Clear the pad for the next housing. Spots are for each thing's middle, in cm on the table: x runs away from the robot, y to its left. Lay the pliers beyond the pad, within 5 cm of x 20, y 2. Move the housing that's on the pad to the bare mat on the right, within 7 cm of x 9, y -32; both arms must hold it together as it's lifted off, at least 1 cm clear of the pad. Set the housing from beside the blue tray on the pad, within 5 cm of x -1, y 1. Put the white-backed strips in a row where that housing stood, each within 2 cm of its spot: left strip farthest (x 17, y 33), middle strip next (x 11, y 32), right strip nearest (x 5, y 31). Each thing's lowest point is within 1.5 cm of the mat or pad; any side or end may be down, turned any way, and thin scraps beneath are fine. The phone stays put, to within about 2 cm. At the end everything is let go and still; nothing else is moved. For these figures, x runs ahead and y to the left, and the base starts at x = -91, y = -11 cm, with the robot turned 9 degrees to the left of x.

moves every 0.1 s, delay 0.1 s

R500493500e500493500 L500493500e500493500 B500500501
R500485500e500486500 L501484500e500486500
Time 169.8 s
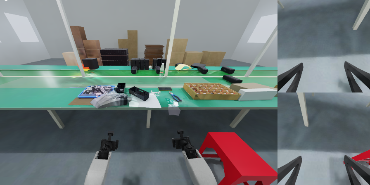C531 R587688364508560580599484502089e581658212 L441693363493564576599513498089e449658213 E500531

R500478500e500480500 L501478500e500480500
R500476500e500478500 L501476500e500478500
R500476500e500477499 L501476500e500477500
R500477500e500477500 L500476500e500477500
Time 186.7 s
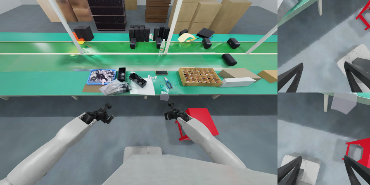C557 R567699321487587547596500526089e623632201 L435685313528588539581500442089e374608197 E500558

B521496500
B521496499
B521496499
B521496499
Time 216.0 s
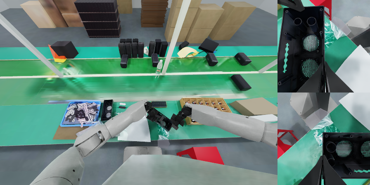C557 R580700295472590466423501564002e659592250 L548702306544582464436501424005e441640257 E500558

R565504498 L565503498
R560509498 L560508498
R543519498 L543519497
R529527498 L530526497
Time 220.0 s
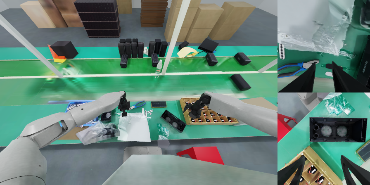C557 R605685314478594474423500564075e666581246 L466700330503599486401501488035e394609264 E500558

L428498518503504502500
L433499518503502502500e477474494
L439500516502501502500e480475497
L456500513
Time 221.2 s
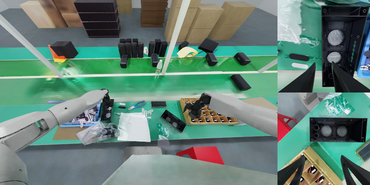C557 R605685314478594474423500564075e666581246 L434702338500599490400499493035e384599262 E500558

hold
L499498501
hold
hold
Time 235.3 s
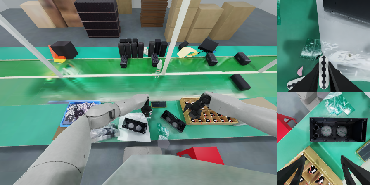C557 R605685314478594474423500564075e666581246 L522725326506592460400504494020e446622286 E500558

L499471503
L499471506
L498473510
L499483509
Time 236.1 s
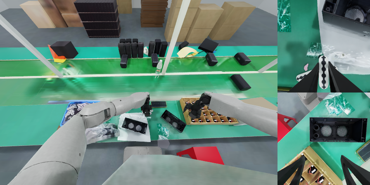C557 R605685314478594474423500564075e666581246 L521715326506592460400504494020e441619288 E500558

L500495505
L499496504
L499497503
L499497502
L500498502
L500498501
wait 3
L493494501500499500490
L486490502
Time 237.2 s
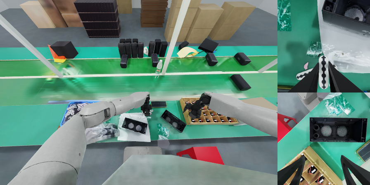C557 R605685314478594474423500564075e666581246 L521715326506591460400504494020e438619287 E500558

L465490506500495500490
L448492509500491501490
L430496510500486501490
L423499509500483501490
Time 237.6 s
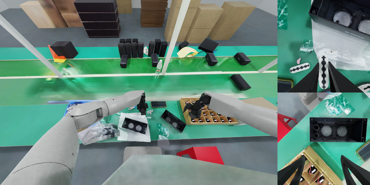C557 R605685314478594474423500564075e666581246 L506711329511592461401505485020e426616285 E500558

L421500508500478501490
L421502505499475501490
L422503504499471501490
L421503505499469501490
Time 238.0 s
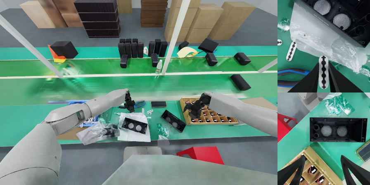C557 R605685314478594474423500564075e666581246 L479710333523592467412505454020e407611276 E500558

L426503504499468501490
L432503503499468501490
L440504501499468501490
L446505500499469501490
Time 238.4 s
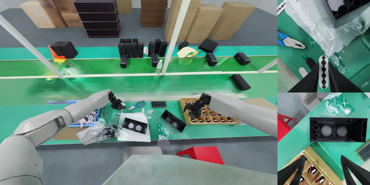C557 R605685314478594474423500564075e666581246 L453710337535592480442505419020e392607264 E500558

L450508500499469501490
L451510500499469501490
L453515499499469500490
L454521498499469501490
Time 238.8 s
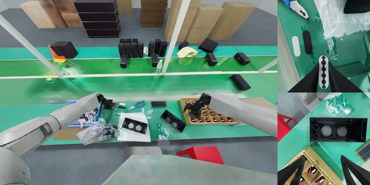C557 R605685314478594474423500564075e666581246 L437712340541591497481506402020e385605255 E500558

L466528496498478501490
L482531493498489501490
L497523496499496500490
L507514498
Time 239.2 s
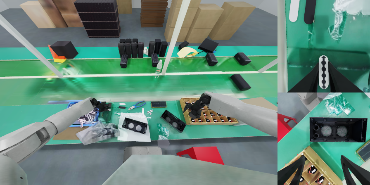C557 R605685314478594474423500564075e666581246 L424721340538592505503504400020e384607251 E500558

L507506499500501499518
L503503500501500499518
L500501500500500500517
hold
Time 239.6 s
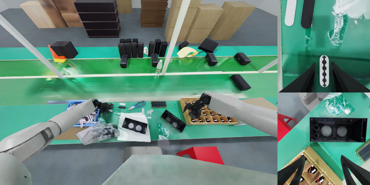C557 R605685314478594474423500564075e666581246 L427724340540592505503504400036e386609252 E500558

hold
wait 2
L501492499
L502484499501501500500
L515471498501508500500
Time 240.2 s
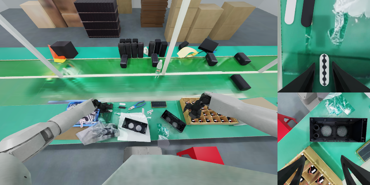C557 R605685314478594474423500564075e666581246 L428722339540592505502504400036e385607252 E500558

L526462499500515500500
L546465503500524499500
L560473506501530499500
L570484505501532500500
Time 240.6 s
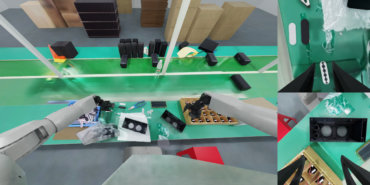C557 R605685314478594474423500564075e666581246 L437712338539592495479503402036e384605254 E500558

L576490502500532500500
L574494503502532502500
L570496503503532504500
L568495503505531505500
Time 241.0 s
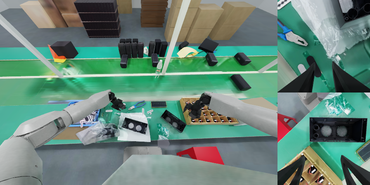C557 R605685314478594474423500564075e666581246 L462710337529593479439501421036e396608267 E500558

L569494505507531505500
L567495503509530505505e541510525
L566496502510530505505e541510523
L566501500512529504500
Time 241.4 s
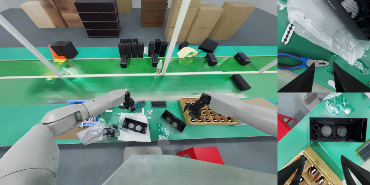C557 R605685314478594474423500564075e666581246 L488710339510598482410501457040e412612279 E500558

L564507497513529504500
L559511500513526502500
L553516501512524501500
L535518500507515501500
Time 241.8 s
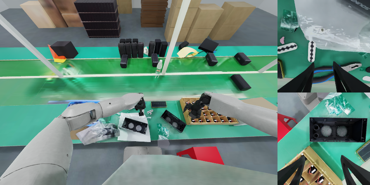C557 R605685314478594474423500564075e666581246 L510715338501600498400501494040e426616284 E500558

L517519499503506501500e521513495
L503511501e509510493
L498506499
L500503494
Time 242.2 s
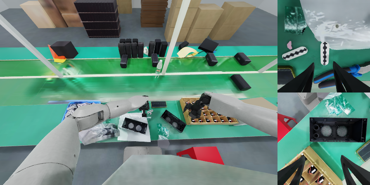C557 R605685314478594474423500564075e666581246 L514720339499600502400499499040e432619285 E500558

L501500498
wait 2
L500504499
L500509499
L498510498499501500500
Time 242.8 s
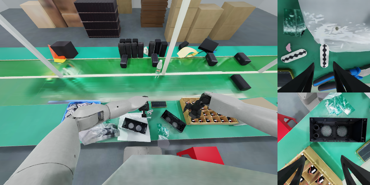C557 R605685314478594474423500564075e666581246 L514722339500600501400500499040e433620284 E500558

L500508497
L501505499e504506494
L501503500e504506494
L501504497
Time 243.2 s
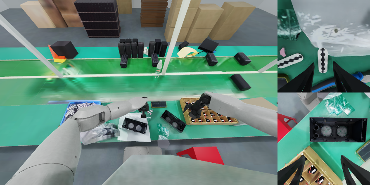C557 R605685314478594474423500564075e666581246 L514724339501600500400501500040e434621283 E500558

L501504498
L500502500
L501501501
L501501500
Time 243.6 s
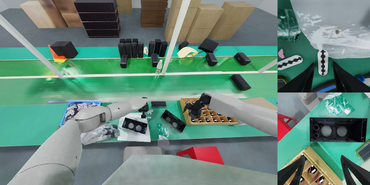C557 R605685314478594474423500564075e666581246 L514725338500600500400500500040e434622282 E500558

L501502500
L501502500
L501503500
L501503499
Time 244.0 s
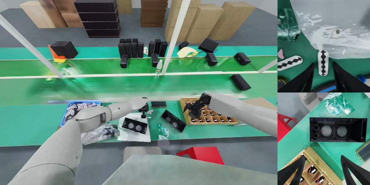C557 R605685314478594474423500564075e666581246 L514726338500600500400500500041e435622282 E500558

L501502499
L500502499
L501502499
L501502499
L500502500
L501502499
L500502499
L500502500
L501502500
L500502500
L500502499
L501502500
L500501500
L500499500
L500499500501500500488
L500500499501500500488
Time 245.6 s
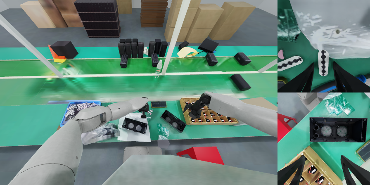C557 R605685314478594474423500564075e666581246 L513726338499600500400499501037e435622282 E500558

L502501499500500499486
L501501499500500499494
L502501499500500499492
L503501498500500499495
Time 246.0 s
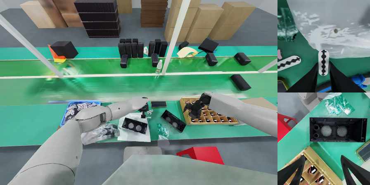C557 R605685314478594474423500564075e666581246 L513726339499600500400499501023e435622282 E500558

L503501498500500499492
L504502498500500499494
L503501498500500499488
L503501498500500499489
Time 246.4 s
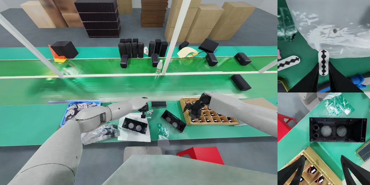C557 R605685314478594474423500564075e666581246 L513726339499600500400499501020e435622282 E500558

L504500498500500499480
L504500498500500499480
L503496499500500499480
L504492498
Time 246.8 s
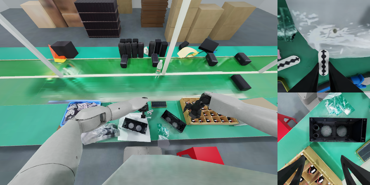C557 R605685314478594474423500564075e666581246 L513726339499600500400499501020e434622282 E500558

L502481499
L501471500
L498472502
L497475508
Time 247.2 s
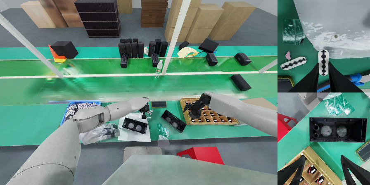C557 R605685314478594474423500564075e666581246 L514720336500600499400500501020e432621282 E500558

L497485506e494497499
L498493503e497500497
L499497500
L498499498
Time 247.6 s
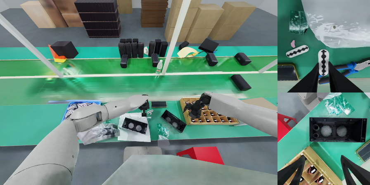C557 R605685314478594474423500564075e666581246 L514716339501600501400501500020e431620283 E500558

L498499499
L498497500
L499497501
L499498501
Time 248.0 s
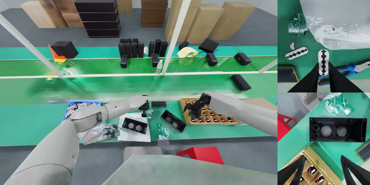C557 R605685314478594474423500564075e666581246 L514716338500600500400500500020e430620282 E500558

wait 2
L494494502500497500490
L488490503500493500490
L470490506500485499490
L456492508500479500490
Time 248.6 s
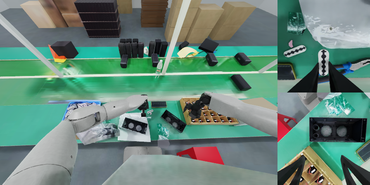C557 R605685314478594474423500564075e666581246 L510712340501600501400501492020e426620281 E500558

L440497507499473501490
L434500507499470501490
L432502507499470501490
L432502507499470501490
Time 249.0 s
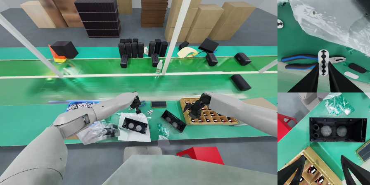C557 R605685314478594474423500564075e666581246 L490711344500600501409500458020e415618275 E500558

L435502507500470500490
L435502507500469500490
L434503507499469500490
L435503507499470500490
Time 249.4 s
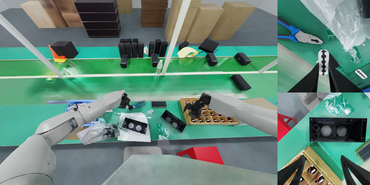C557 R605685314478594474423500564075e666581246 L466711348501600501434501425020e404616268 E500558

L435504507499470501490
L436504507499470501490
L440507507500471501490
L442510507500473501490
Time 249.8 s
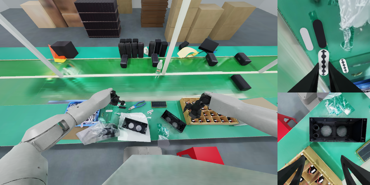C557 R605685314478594474423500564075e666581246 L439712353500600500475501403020e397614262 E500558

L450517504499476500490
L456522503499479500490
L474525501499487500490
L491526499499494500490
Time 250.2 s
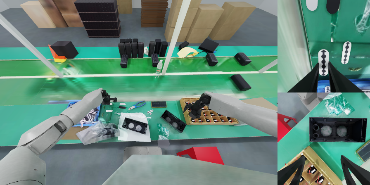C557 R605685314478594474423500564075e666581246 L418719355499600500504500400020e397616260 E500558

L505520499
L510513500
L506506500500500499518
L502503500501499500518
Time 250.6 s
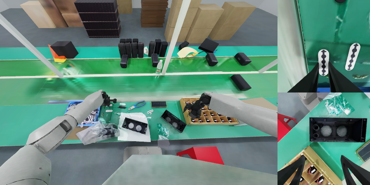C557 R605685314478594474423500564075e666581246 L421724355500600499505499400021e400618261 E500558

L501501500501499500517
hold
hold
hold
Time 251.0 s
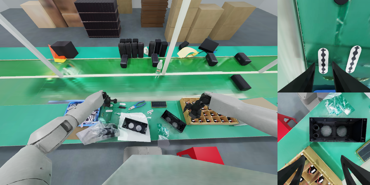C557 R605685314478594474423500564075e666581246 L421725355500600500505500400037e400618261 E500558

hold
L502491500
L503482500499500500500
L516469499499500499500
L529461498500500498500
L550465497502499495500
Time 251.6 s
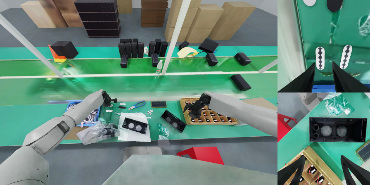C557 R605685314478594474423500564075e666581246 L426716353500600498506498400037e398617260 E500558

L562475494502499494500
L571488490501498493500
L576497486500498491500
L579500486501497489500
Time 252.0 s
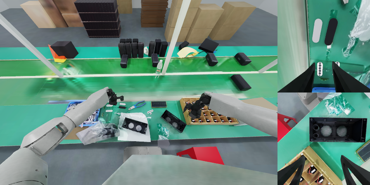C557 R605685314478594474423500564075e666581246 L450709351509600501510500401037e400619258 E500558

L577500487501496489500
L575499489502495488500
L576499489502495488500
L577500487502495488500
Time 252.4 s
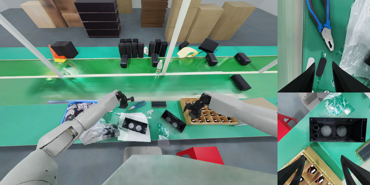C557 R605685314478594474423500564075e666581246 L478709349524597506518502402037e409627256 E500558

L577501486502494488500
L578500485502493490505
L577500485502492492505
L578502486502492493500
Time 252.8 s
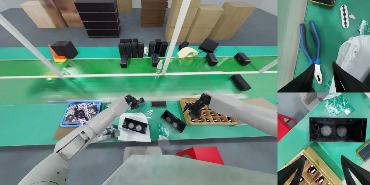C557 R605685314478594474423500564075e666581246 L502710345533594512527503404039e421636252 E500558

L579504487501491495500
L571513487500492497500
L563520489500492499500
L539523492500495500500
